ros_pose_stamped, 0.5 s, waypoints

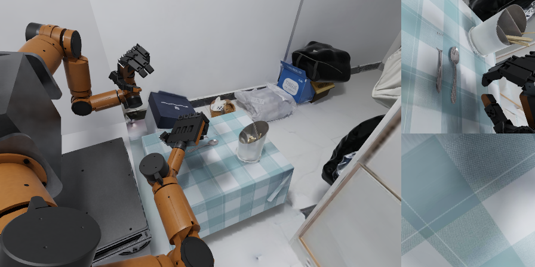R 483 -30 91, 33 9 -94, -91 -24 -34, 25, tips -97 -81 142, -88 -103 144, -63 -119 143, -37 -90 42, -19 -109 34. L 340 167 305, 29 -82 -50, 59 -26 77, 84, tips -96 67 155, -127 154 153, -103 174 151, -37 90 43, -19 109 35. Camera 223 -673 794, 30 65 -70, 91 -42 0
right_pose: {position: {x: 0.4831, y: -0.0301, z: 0.0906}, orientation: {x: -0.782, y: 0.599, z: -0.106, w: 0.138}}
right_gripper: {position: 0.0249}
right_thumb: {thumb_x: -0.0965, thumb_y: -0.0810, thumb_z: 0.1419}
right_index: {index_x: -0.0883, index_y: -0.1034, index_z: 0.1440}
right_middle: {middle_x: -0.0630, middle_y: -0.1188, middle_z: 0.1431}
right_ring: {ring_x: -0.0371, ring_y: -0.0901, ring_z: 0.0422}
right_little: {little_x: -0.0190, little_y: -0.1088, little_z: 0.0343}
left_pose: {position: {x: 0.3403, y: 0.1673, z: 0.3055}, orientation: {x: 0.793, y: 0.348, z: -0.037, w: 0.498}}
left_gripper: {position: 0.0843}
left_thumb: {thumb_x: -0.0955, thumb_y: 0.0669, thumb_z: 0.1550}
left_index: {index_x: -0.1269, index_y: 0.1538, index_z: 0.1525}
left_middle: {middle_x: -0.1030, middle_y: 0.1743, middle_z: 0.1507}
left_ring: {ring_x: -0.0366, ring_y: 0.0904, ring_z: 0.0429}
left_little: {little_x: -0.0188, little_y: 0.1094, little_z: 0.0346}

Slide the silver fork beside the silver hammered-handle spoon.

right_pose: {position: {x: 0.4712, y: -0.0511, z: 0.0966}, orientation: {x: -0.781, y: 0.600, z: -0.105, w: 0.138}}
right_gripper: {position: 0.0243}
right_thumb: {thumb_x: -0.0963, thumb_y: -0.0820, thumb_z: 0.1406}
right_index: {index_x: -0.0884, index_y: -0.1036, index_z: 0.1440}
right_middle: {middle_x: -0.0631, middle_y: -0.1190, middle_z: 0.1431}
right_ring: {ring_x: -0.0370, ring_y: -0.0904, ring_z: 0.0431}
right_little: {little_x: -0.0191, little_y: -0.1092, little_z: 0.0347}
left_pose: {position: {x: 0.3405, y: 0.1666, z: 0.3056}, orientation: {x: 0.793, y: 0.347, z: -0.036, w: 0.499}}
left_gripper: {position: 0.0839}
left_thumb: {thumb_x: -0.0947, thumb_y: 0.0678, thumb_z: 0.1542}
left_index: {index_x: -0.1272, index_y: 0.1542, index_z: 0.1524}
left_middle: {middle_x: -0.1036, middle_y: 0.1750, middle_z: 0.1505}
left_ring: {ring_x: -0.0368, ring_y: 0.0906, ring_z: 0.0426}
left_little: {little_x: -0.0186, little_y: 0.1094, little_z: 0.0350}
